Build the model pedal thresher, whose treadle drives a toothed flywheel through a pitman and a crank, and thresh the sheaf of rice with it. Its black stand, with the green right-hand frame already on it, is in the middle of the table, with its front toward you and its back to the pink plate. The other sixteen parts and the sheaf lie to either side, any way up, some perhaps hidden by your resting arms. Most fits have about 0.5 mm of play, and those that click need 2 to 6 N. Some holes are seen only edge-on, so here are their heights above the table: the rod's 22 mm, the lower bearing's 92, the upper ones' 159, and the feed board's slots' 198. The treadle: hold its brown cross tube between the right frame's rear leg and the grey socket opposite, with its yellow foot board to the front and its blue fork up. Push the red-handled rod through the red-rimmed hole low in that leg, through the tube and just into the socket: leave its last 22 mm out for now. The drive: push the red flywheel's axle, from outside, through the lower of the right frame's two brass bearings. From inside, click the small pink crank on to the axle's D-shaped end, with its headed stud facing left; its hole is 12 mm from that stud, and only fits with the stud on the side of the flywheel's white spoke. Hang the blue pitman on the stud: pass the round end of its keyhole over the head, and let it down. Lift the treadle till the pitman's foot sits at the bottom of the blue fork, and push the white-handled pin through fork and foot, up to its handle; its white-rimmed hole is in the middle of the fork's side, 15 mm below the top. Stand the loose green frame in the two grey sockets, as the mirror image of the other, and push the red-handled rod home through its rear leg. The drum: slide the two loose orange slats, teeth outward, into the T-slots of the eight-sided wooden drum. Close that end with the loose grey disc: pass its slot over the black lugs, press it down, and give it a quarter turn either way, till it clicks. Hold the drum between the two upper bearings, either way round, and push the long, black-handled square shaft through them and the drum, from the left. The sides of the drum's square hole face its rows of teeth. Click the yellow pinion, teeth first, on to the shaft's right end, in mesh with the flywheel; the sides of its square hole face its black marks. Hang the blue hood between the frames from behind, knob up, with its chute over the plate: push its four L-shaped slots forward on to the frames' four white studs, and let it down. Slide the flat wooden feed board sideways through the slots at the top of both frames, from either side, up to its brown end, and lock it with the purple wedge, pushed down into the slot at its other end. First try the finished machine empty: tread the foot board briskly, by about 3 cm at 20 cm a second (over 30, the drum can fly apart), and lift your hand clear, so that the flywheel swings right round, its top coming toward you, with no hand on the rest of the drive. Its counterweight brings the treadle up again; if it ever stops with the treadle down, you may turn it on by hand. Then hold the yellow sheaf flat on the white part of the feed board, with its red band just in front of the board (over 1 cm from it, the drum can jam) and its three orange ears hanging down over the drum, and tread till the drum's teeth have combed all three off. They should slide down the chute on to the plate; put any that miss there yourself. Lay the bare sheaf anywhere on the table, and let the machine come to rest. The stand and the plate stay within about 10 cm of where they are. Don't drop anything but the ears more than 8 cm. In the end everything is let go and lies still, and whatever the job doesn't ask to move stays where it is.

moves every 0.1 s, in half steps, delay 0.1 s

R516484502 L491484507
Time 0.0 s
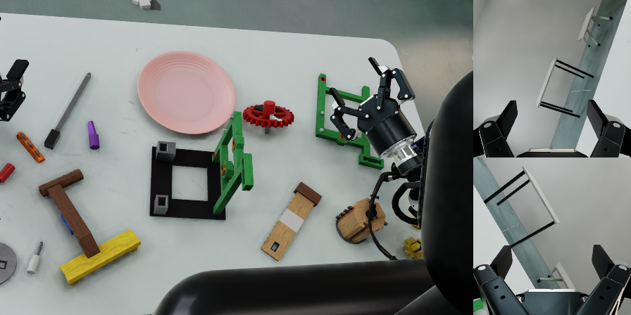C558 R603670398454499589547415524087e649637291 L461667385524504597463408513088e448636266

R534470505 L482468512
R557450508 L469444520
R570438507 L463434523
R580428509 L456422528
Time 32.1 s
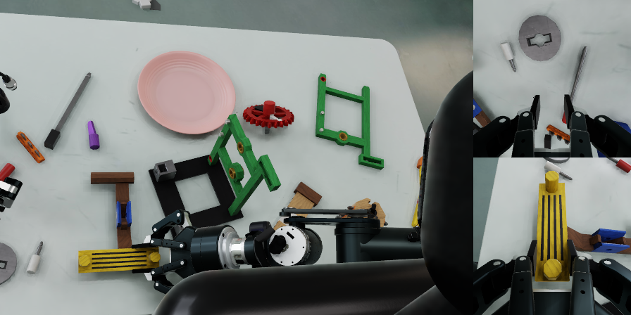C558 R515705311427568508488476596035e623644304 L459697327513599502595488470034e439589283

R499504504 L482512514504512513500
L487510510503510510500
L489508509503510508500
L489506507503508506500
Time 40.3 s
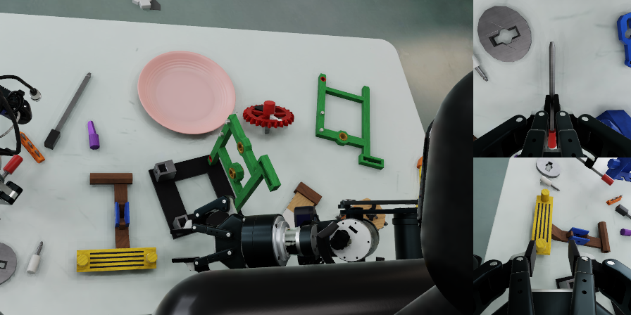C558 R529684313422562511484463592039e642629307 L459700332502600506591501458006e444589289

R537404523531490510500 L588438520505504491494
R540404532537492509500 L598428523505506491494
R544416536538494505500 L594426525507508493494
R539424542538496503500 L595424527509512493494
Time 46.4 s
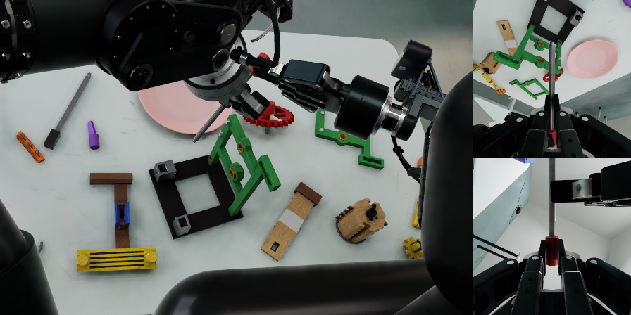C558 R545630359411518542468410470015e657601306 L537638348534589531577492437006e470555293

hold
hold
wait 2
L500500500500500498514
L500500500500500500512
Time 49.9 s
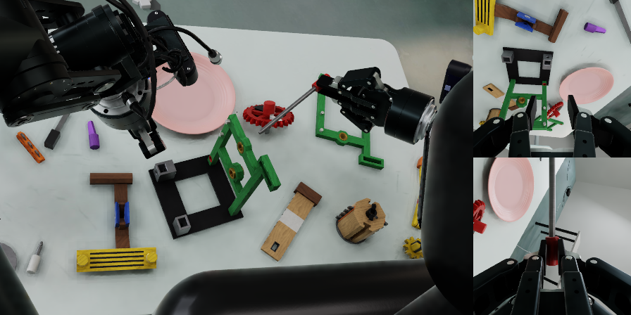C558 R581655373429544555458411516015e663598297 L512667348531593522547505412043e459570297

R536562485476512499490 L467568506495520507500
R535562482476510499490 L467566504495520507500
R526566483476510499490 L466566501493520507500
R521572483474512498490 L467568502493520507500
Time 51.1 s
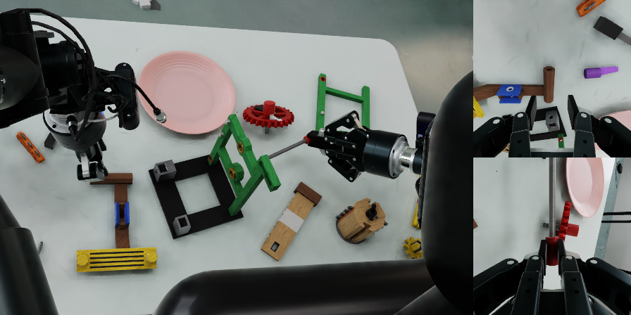C558 R589692371442565549466426558014e658610302 L497698348526596504513501401043e465589306

R490546511492508499490 L495520495
R492534513496508497490 L496508497
R493534519498510498490e481532506 Le513494506
R490534517498510498490e479534505 Le515492506
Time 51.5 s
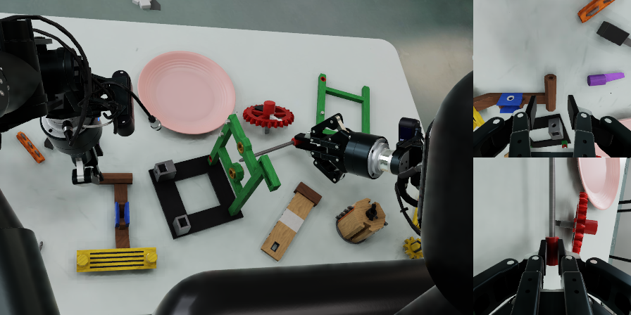C558 R587700375446567551469428562014e653616305 L497700347526596503512500401043e466590307

R492530513498508498490
R493522509498506500490
R491514505
R488510498
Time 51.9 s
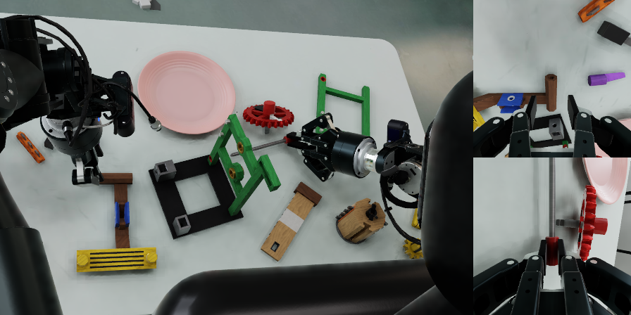C558 R585704377449568553472429564014e650621306 L496700348526597503511500401043e468590307

R488506496
R488506496500502498490
R486508496 Le513494506
R485506494498502500490 Le515494506
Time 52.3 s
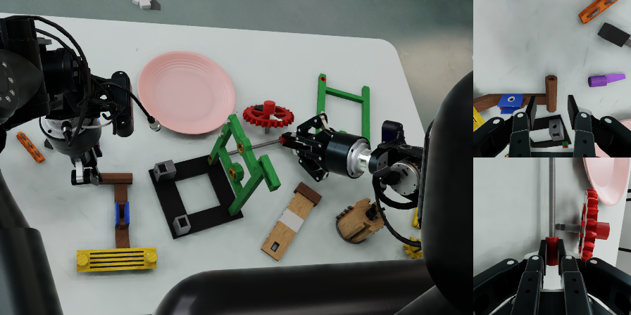C558 R583705377450568553472429564014e649622307 L497700348526596503512500401043e468589307

R493504495
R499502496
R500502498
hold
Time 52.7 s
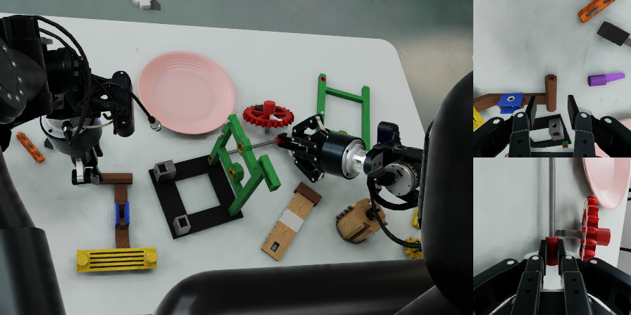C558 R582706377450568553472429565014e648622307 L496700348526597503511500401043e469589308

hold
hold
hold
hold
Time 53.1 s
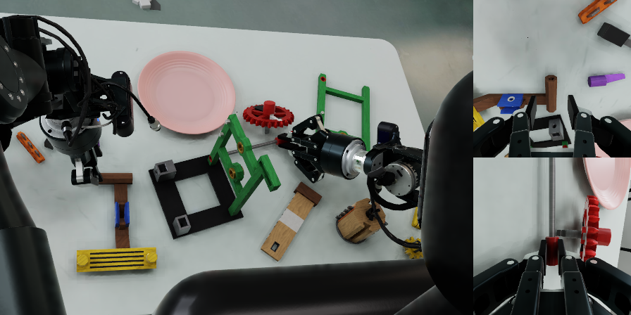C558 R582706377450568553472429565014e648622307 L496700348526597503511500401043e470589308

L506516499
L508530499
L509526495
L506522497
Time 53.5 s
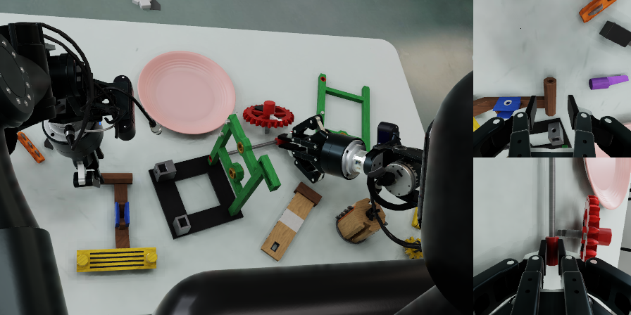C558 R582706377450569553472429565014e648622307 L497704348525597503511501401043e471592308

L506520499
L506520497498502500500
L508518497
L506514497
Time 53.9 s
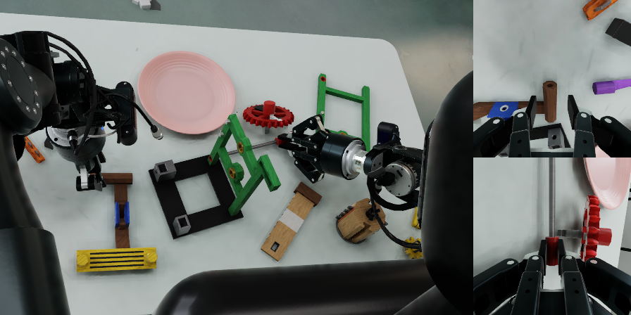C558 R582706377450569553472429565014e648622307 L498707348525597503510501401043e472595309

L505514495
L504514497
L504516497
L504510499
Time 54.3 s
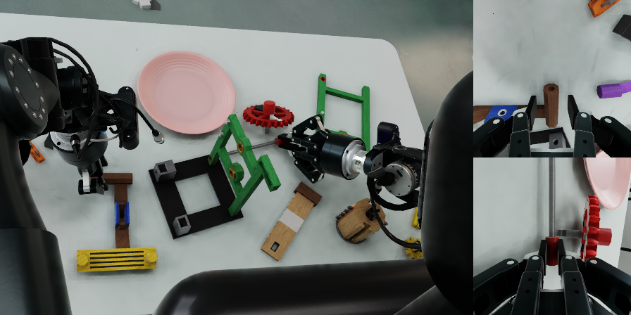C558 R582706377450569553472429565014e648622307 L499710348526597503510500401043e473597309

L502506498498500500464
L502502498498500500464
L501502496498500500476
L503502496500500500489
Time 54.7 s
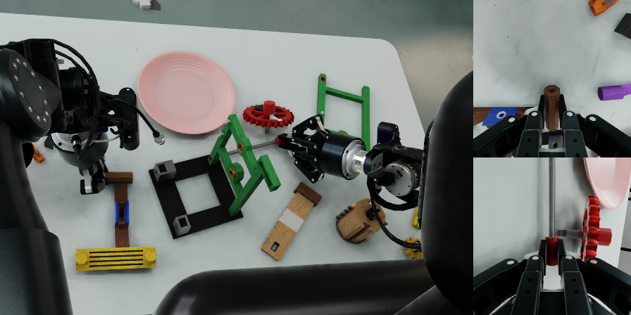C558 R582706377450569553472429565014e648622307 L499710348525597502510500401019e473598309

L500502498500500500489
L500500498500500498489
hold
Le508498503
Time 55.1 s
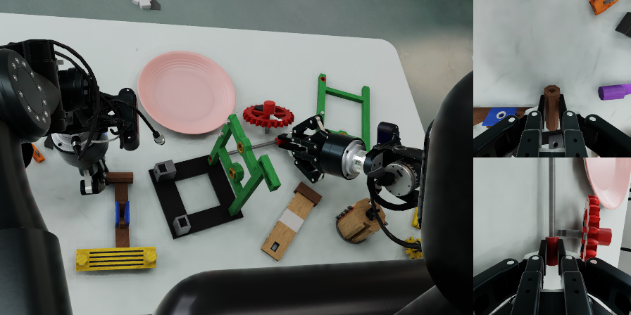C558 R582706377450569553472429565014e648622307 L499710348526597503510500401019e473598309

Le510498503
hold
hold
hold
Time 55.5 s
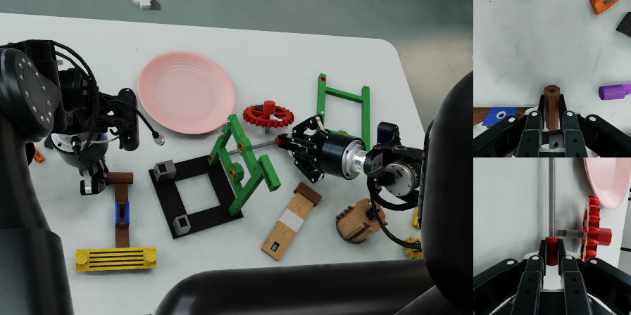C558 R582706377450569553472429565014e648622307 L499710348526596503510500401019e474596309

L500478498
L502454498
L521434511504492499490
L538430515509486495490
L559444508507486495490
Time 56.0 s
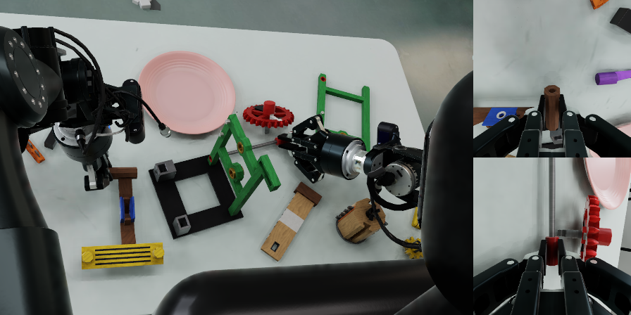C558 R582706377450569553472429565014e648622307 L503700348527596506515502401019e474589309

L564462501504486497490
L571470496503488496490
L572488504500488500490
L573504516497488504490
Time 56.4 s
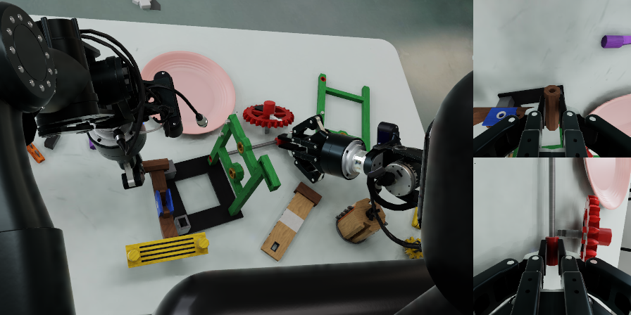C558 R582706377450569553472429565014e648622307 L516695347527596510526502403019e477584309

L572510520497488504490
L547508512500492502490
L536498517502494502490
L533492527502492502490e514518504
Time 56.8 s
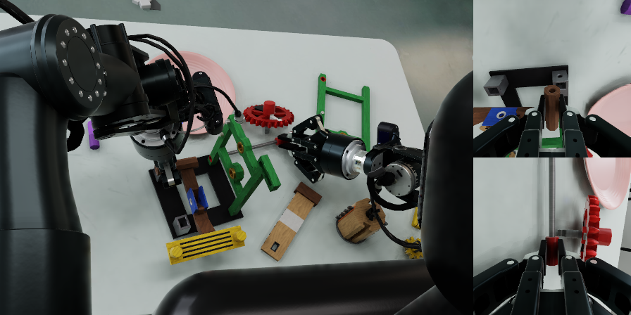C558 R582706377450569553472429565014e648622307 L526696350523597510533502405019e485587311

L538490529504492501490e512520504
L529494522502492500490
L522496517
L516502512
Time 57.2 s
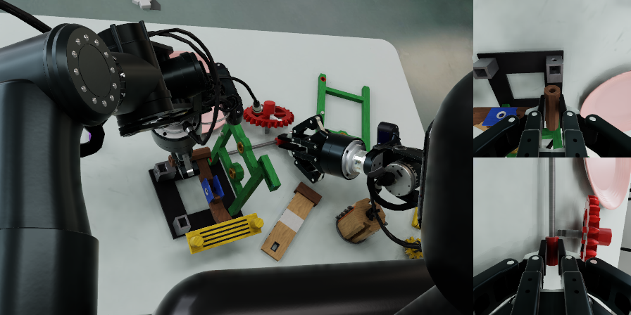C558 R582706377450569553472429565014e648622307 L532695355522597512536504407019e487590312

L509510507502498500490
L505514505e496524501
L505512507e492526501
L507512507
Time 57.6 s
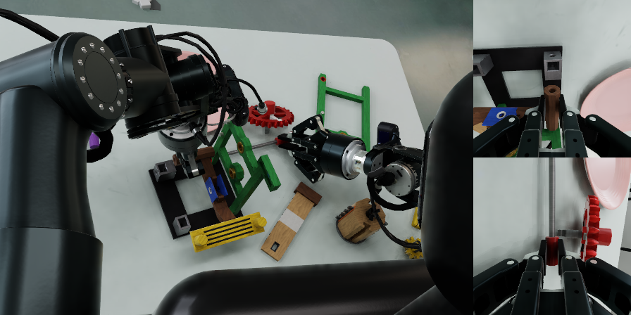C558 R582706377450569553472429565014e648622307 L533697356521597513536505407019e488593312

L505512507500496498490
L506506503
hold
hold
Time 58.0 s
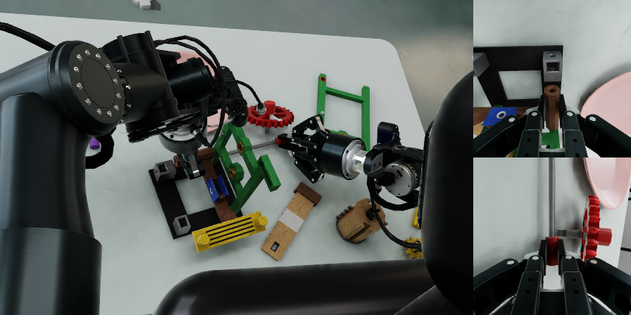C558 R582706377450569553472429565014e648622307 L534699356522597513538504407019e488595312

hold
hold
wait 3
L497500504
L497502506
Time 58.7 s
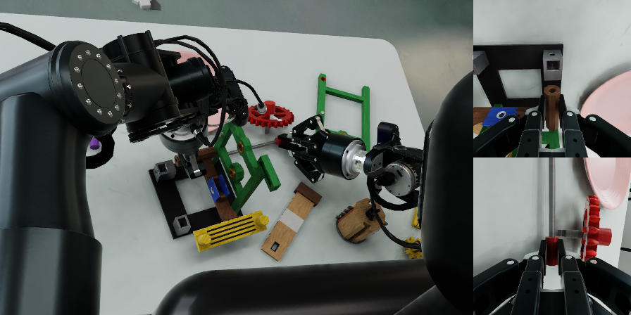C558 R582706377450569553472429565014e648622307 L534698356522597514538504408019e489596312

L500510502
L504520501
L504524499
L503522496e496528497
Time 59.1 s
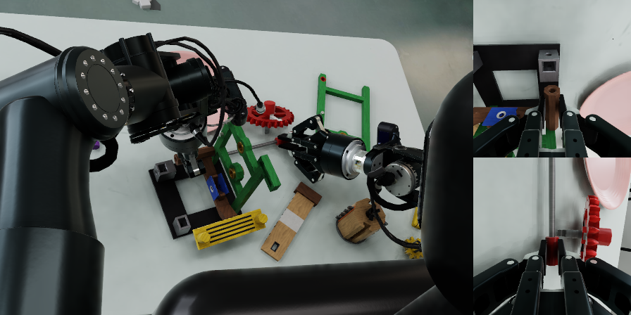C558 R582706377450569553472429565014e648622307 L534701358522597514538505408019e489598312

L501520496e492528497
L501518496
L498514498
L503514496
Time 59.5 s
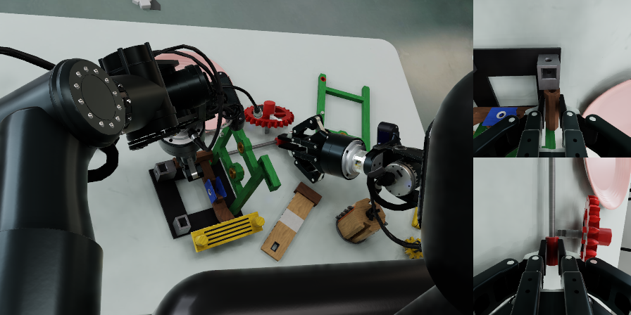C558 R582706377450569553472429565014e648622307 L534704358522597514538505408019e489602312

L501516496
L501518496
L501512496e494520497
L501506496e492514497
